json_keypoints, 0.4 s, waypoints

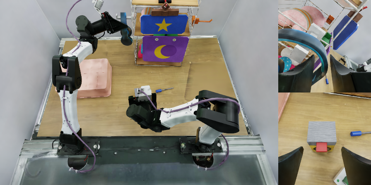R 226 -18 89, 94 11 -31, 12 -99 0, 80. L 534 60 306, 25 -94 21, -80 -9 59, 31. Camera -167 -19 861, 49 2 -87, -1 -100 -2
{"right": {"points": [112.9, -31.9, 125.7, 220.2, 31.4, 88.6, 232.1, -68.0, 88.5]}, "left": {"points": [504.0, 173.3, 281.5, 514.0, 57.7, 321.4, 554.8, 62.1, 291.5]}}

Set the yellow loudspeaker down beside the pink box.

{"right": {"points": [113.0, -32.4, 144.2, 220.1, 31.3, 106.9, 232.3, -68.2, 106.9]}, "left": {"points": [499.6, 197.5, 281.3, 509.8, 81.5, 320.0, 550.9, 86.5, 290.6]}}
